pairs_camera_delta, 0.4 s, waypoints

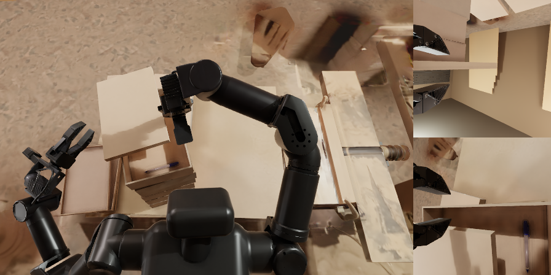R -105 -91 900, -9 7 99, -97 23 -10, 46. L -446 -35 951, 53 -79 31, -9 -42 -90, 56. Camera 1341, -1 -41 -91

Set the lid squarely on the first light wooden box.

R: position x=+0 y=+0 z=+0 grip=+1 | L: position x=+50 y=-36 z=+18 rotation rx=-1.2 ry=+1.2 rz=-0.5 grip=+1
